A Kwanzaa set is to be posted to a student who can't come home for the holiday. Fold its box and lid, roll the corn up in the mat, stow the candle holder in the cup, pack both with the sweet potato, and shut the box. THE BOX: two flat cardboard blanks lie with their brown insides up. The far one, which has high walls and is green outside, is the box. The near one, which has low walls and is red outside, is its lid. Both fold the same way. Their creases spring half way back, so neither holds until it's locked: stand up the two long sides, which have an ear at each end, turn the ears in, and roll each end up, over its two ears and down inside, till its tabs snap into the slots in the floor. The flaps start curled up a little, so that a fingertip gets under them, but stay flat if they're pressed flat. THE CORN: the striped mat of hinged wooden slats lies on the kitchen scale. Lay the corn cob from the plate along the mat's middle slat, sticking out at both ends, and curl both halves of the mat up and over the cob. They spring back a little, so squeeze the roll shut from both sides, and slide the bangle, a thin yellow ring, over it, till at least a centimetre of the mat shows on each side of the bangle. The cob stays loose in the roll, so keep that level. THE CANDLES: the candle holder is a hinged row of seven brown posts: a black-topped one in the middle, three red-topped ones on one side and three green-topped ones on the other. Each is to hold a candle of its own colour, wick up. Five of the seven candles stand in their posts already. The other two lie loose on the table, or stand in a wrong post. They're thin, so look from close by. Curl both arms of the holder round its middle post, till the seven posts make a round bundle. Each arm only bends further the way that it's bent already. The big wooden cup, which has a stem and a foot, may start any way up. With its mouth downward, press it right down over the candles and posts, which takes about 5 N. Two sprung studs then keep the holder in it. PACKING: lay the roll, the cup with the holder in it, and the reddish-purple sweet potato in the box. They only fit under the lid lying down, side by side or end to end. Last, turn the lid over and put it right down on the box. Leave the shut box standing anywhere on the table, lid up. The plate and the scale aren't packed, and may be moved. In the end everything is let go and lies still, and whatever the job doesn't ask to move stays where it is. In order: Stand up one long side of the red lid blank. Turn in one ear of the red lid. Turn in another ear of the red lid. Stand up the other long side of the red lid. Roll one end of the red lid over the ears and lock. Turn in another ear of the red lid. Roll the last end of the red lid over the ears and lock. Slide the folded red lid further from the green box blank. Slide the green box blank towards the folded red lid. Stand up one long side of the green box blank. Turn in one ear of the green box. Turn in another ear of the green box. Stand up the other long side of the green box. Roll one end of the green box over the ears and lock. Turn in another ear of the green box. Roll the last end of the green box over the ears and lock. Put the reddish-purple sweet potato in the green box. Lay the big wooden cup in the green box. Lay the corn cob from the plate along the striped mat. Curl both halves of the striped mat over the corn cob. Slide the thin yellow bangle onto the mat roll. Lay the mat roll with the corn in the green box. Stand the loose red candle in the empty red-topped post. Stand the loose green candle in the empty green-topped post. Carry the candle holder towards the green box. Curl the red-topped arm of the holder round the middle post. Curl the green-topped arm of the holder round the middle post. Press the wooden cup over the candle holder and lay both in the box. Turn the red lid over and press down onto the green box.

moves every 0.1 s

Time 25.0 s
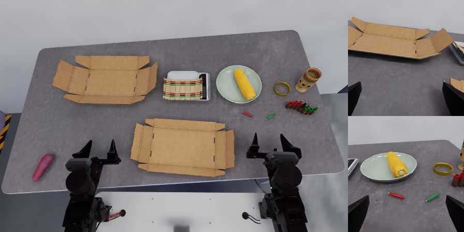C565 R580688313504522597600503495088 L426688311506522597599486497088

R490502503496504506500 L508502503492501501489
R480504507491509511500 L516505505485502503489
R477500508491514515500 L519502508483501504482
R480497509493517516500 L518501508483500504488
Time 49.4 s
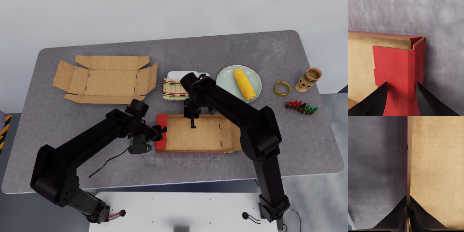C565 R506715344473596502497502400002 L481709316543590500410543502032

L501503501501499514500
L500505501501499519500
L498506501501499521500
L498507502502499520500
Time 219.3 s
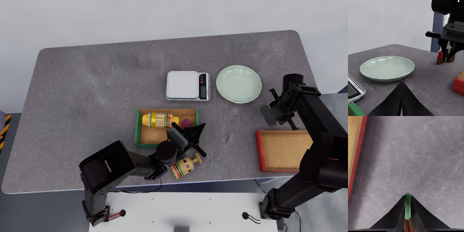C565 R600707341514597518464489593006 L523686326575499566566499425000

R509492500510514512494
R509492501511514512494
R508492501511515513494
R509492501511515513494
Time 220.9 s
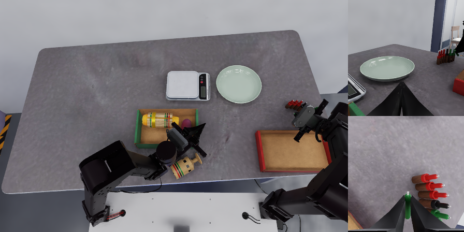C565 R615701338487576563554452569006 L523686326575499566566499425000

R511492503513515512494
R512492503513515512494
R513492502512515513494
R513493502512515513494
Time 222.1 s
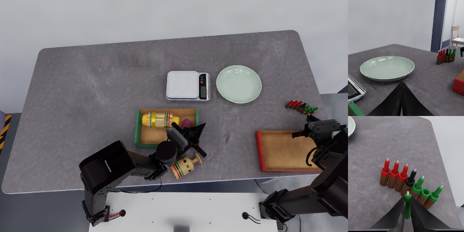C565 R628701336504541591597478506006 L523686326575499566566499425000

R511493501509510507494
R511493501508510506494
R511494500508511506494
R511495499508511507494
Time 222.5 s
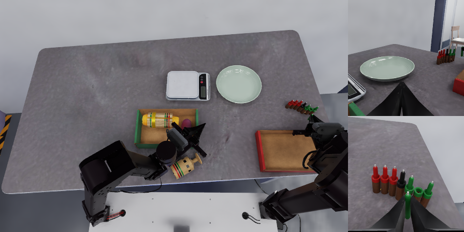C565 R631701335511535593599489493006 L523686326575499566566499425000

R511494499508511506494
R512495499508511507494
R512495499508511507494
R509494499506508504494
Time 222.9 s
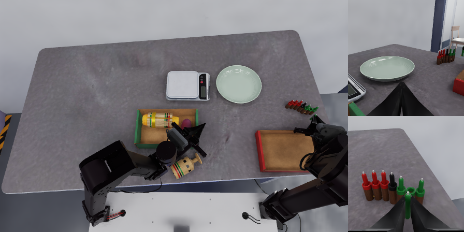C565 R633701335518530594598500481006 L523686326575499566566499425000

R505493500504505500494
R503494500502502499494
R503495501
R503496500
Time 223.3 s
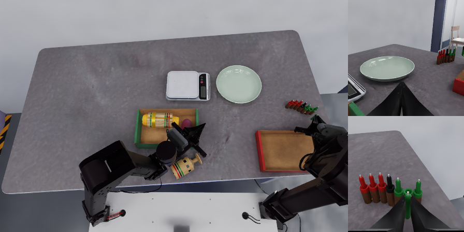C565 R634701335520529594598501479006 L523686326575499566566499425000

R502496500
R502496500
R501497500
R501498500
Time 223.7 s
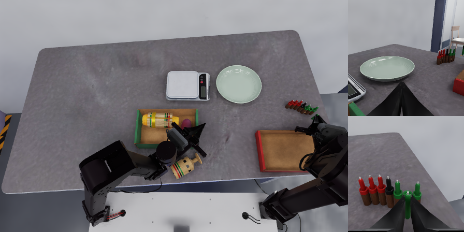C565 R634700335521527594598500478006 L523686326575499566566499425000

hold
hold
hold
R502500508
R504500516
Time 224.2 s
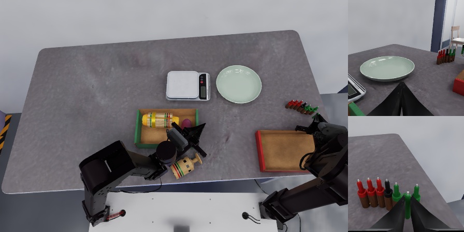C565 R635699336521527594598500478006 L523686326575499566566499425000

R503501513
R502503511
R502504512
R502503513
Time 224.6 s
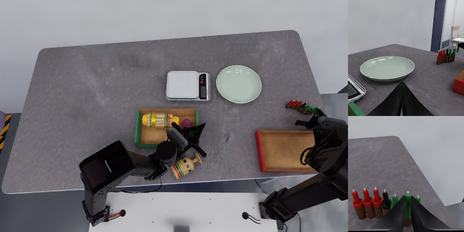C565 R636699342521526594598499478006 L523686326575499566566499425000

R501503508
R501504506
R501504507
R501504508
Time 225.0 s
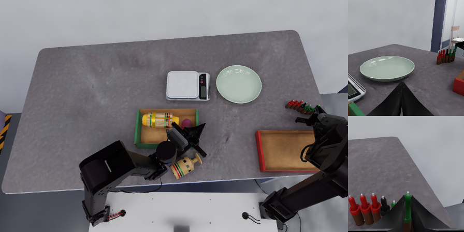C565 R637699344521526594598499478006 L523686326575499566566499425000

R501503508
R501503508
R500504506
R499504503
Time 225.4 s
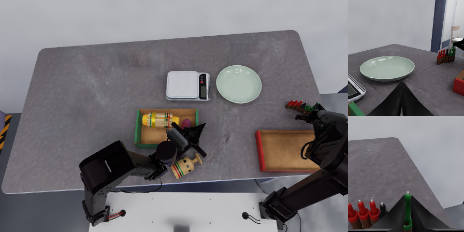C565 R637699347521526594598499478006 L523686326575499566566499425000

R499504501
R500503501
R499503501
R499503501
R499503500
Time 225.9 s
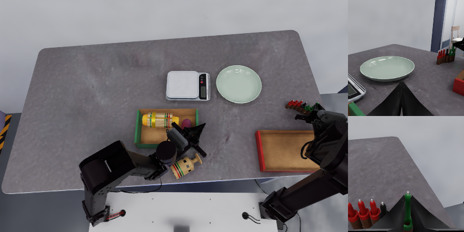C565 R637700347521527594598500478006 L523686326575499566566499425000

R500502500
hold
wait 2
R500503500
R499506500
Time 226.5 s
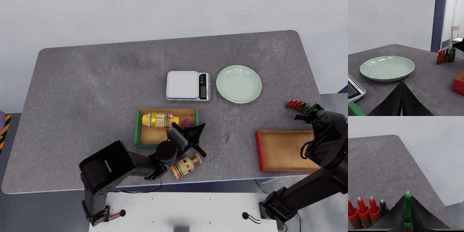C565 R637701347521528594598500478006 L523686326575499566566499425000

R499506500
R500506500
R500504501
R500505500
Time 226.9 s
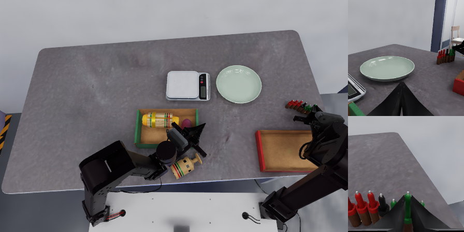C565 R637703347521528594598500478006 L523686326575499566566499425000

R499506500
R499505500
R500504500
R500505501
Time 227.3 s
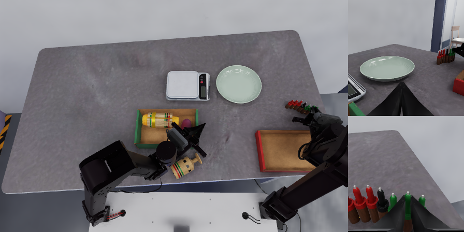C565 R637706347521528594598500478006 L523686326575499566566499425000

R500505501
hold
hold
hold
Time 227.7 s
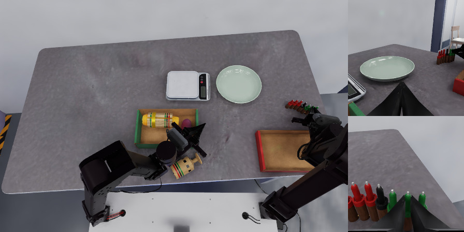C565 R637707347521528594598500478006 L523686326575499566566499425000

hold
R499499500501500499514
R499499500501500499505
R498496493501500500506
R497492485
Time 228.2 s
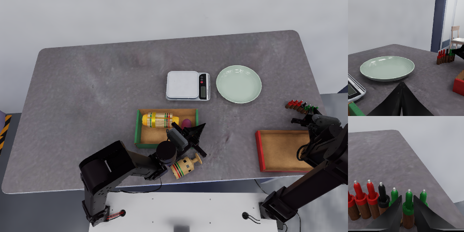C565 R637707346521527594598500478013 L523686326575499566566499425000

R496478486499499499500
R496467490497498499500
R496476496492494497500
R496491499487491497500
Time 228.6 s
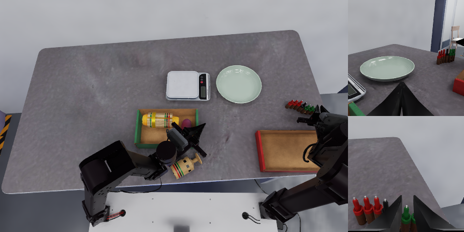C565 R636696343519530594598496481013 L523686326575499566566499425000

R495501501483489496500
R495501501482488495500
R494502501482487495500
R493503501482486495500
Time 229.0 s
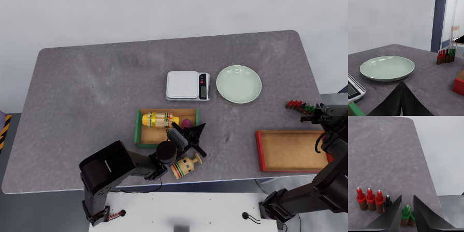C565 R636695344509548587599487497013 L523686326575499566566499425000

R493503502482486495505
R493503502482486494500
R493505501481486494505
R494506500481486495500
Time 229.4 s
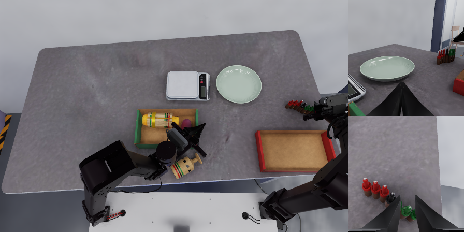C565 R634694346501563578597482514016 L523686326575499566566499425000

R494505500481486495500
R494505499481486495500
R493505499481486494500
R494505499482486494500
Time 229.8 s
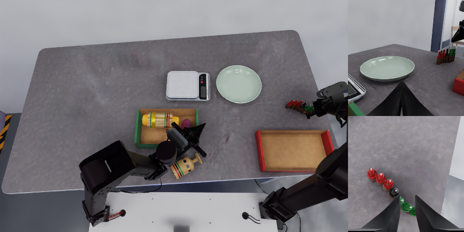C565 R633695348494581559591479537017 L523686326575499566566499425000

R494504499482486495500
R494504499481487495500
R494503498481487495506
R494503498481486496505
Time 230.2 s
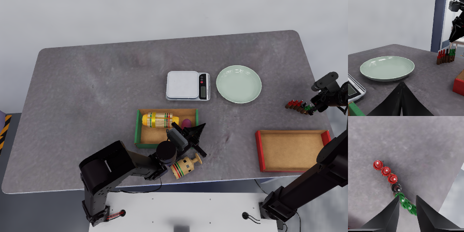C565 R632695349494591542583482553019 L523686326575499566566499425000

R495503497481486496505
R494503497481486496500
R493503497481486496500
R494502497481487496500
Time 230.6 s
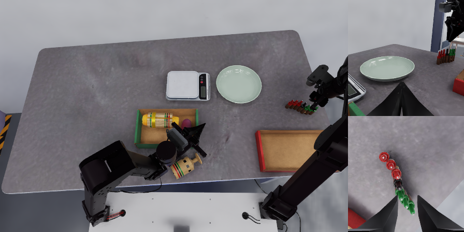C565 R632695351496598518570489570022 L523686326575499566566499425000

R494503496480487496500
R494502495480487496500
R495502494486491498500
R496502492493495500500
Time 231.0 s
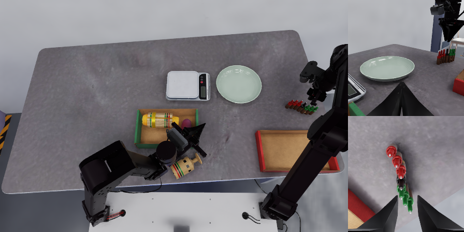C565 R631695352502600500560499580022 L523686326575499566566499425000

R498501493497498502500
R498500496
R498499497
R498501496
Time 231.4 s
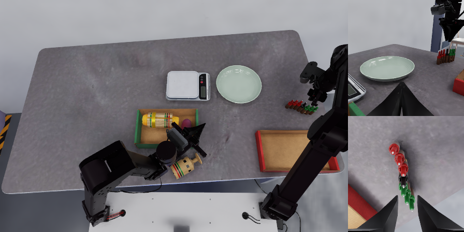C565 R631695351502600499559500580022 L523686326575499566566499425000

R498502497
R498502499
R498501499
hold
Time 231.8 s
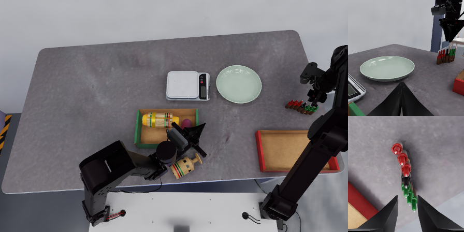C565 R631696351500600498559501581022 L523686326575499566566499425000

hold
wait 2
R500500500500500499506
R500500500500500500506
R500499501500500499505
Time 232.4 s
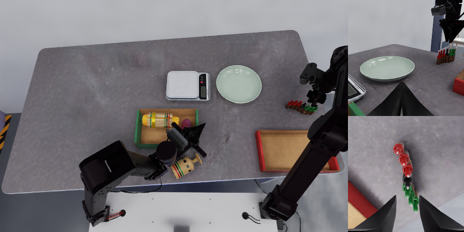C565 R630696350500600498559502581026 L523686326575499566566499425000

R501498501
hold
hold
R500504500
R500508500
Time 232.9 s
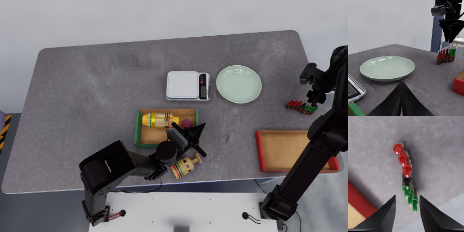C565 R630697350500600497559502581027 L523686326575499566566499425000

R500513501
R501515501
R502516501
R502516502
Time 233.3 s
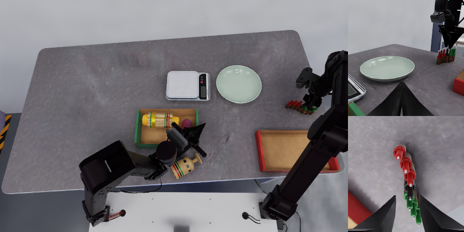C565 R630703350500600497559503581027 L523686326575499566566499425000

R502510502
R502508502
R502509501
R501510501
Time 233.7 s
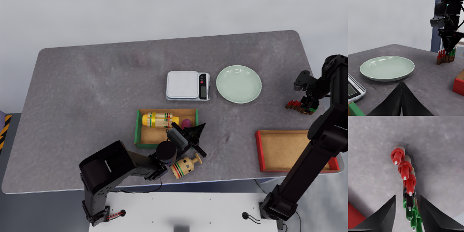C565 R630707350500600497559502581027 L523686326575499566566499425000

R501506501
R502504501
R501505501
R501507501
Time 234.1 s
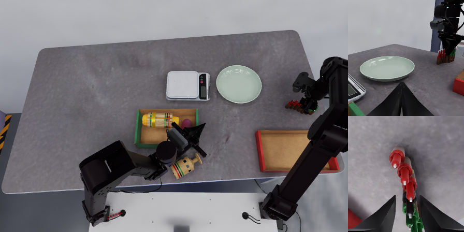C565 R630710350500600498559502581027 L523686326575499566566499425000

R501508501501500500500
R501507501
R501504500501499500490
R501502500501499500490
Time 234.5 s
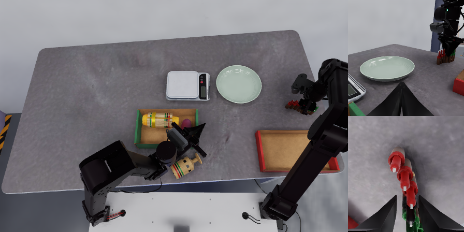C565 R630712350500600498558502581022 L523686326575499566566499425000

R501500501501500500492
hold
hold
hold
R501499500500500500488
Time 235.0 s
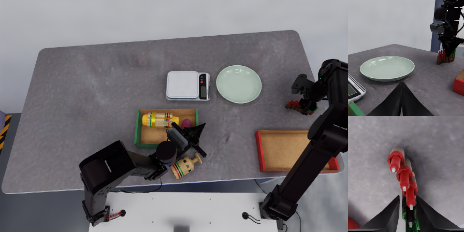C565 R630712350500600498558501581019 L523686326575499566566499425000

R500499500500500500488
R500500500500500500492
R500500500500500500492
R500500500500500500492
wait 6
R499485500 L500501500
R499470499
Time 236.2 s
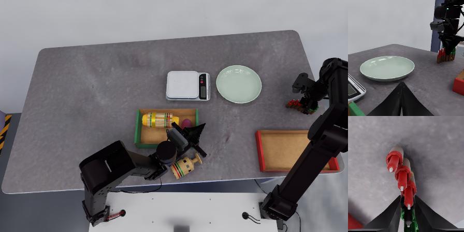C565 R630709350501600498558501581015 L523686326575500566566499425000

R499473499
R492475497499497501490
R486476496499495501490
R474478496499489500490
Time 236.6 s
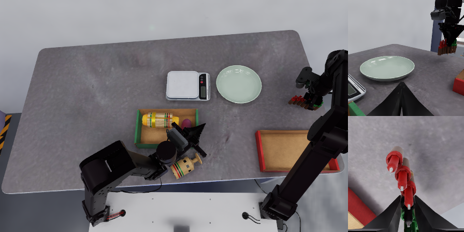C565 R629700350500600498557501582015 L523686326575500566566499425000

R465483497500485500490
R472492497499487500490
R473495497500487500490
R469496496500485500490
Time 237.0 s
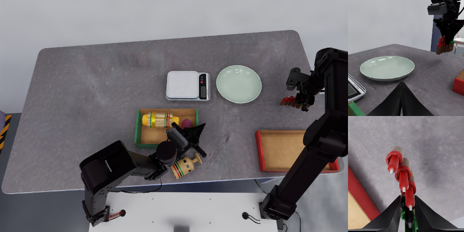C565 R618696348500600498543502590015 L523686326575499566566499425000

R468495498500485499490
R467495499501484499490
R467496497501484499490
R469496498500485499490
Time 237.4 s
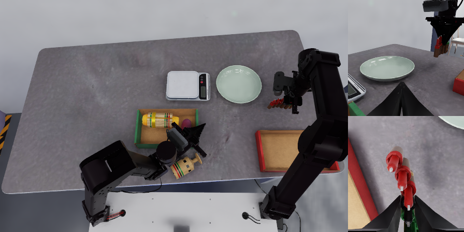C565 R604694347500600498524502597015 L523686326575499566566499425000

R468496498500484499490
R466496496500483499490
R469495497500485499490
R469495498501485499490
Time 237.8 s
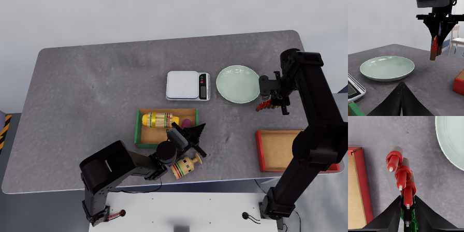C565 R590692346501600498502502600015 L523686326575499566566499425000

R467496496500484499490
R469496496500485499490
R468496496500484499490
R467495495500484499490
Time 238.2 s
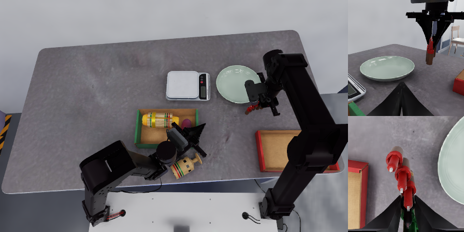C565 R577691344501600499482501598015 L523686326575499566566499425000

R469495495500485499490
R469495495500485499490
R467496495499484499490
R468496495500485499490
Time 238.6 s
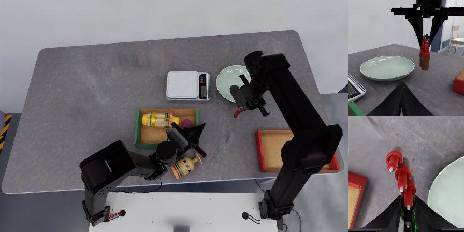C565 R564689343501600500463501593015 L523686326575499566566499425000

R468496495500484499490
R469496496499485499490
R470496496499485499490
R483499497499491499490
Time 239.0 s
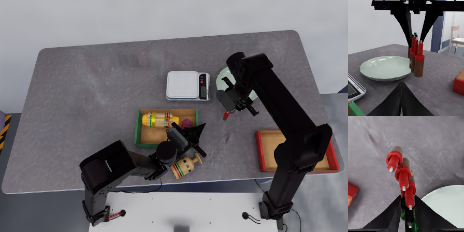C565 R552687341501600500447500585015 L523686326575499566566499425000

R487500497499493499490
R487499498500493499490
R485499497500492499490
R488499498499493499490
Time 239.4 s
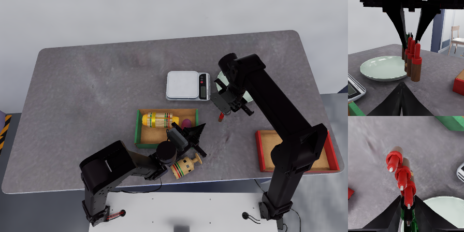C565 R547686341501600500440500580015 L523686326575499566566499425000

R491500499499495498490
R493501498499496498490
R493500498500496499490
R494500499500496499490
